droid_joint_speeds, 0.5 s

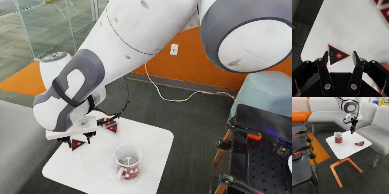R joints 24 69 -20 -78 29 140 41, 685 89 60, -3 0 -100, -77 -64 2, 61. Camera 312 412 632, 29 -73 -61, -91 -40 5

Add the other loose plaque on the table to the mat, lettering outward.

[-0.19, 0.20, -0.08, 0.39, -0.06, -0.29, 0.25, 0.76]
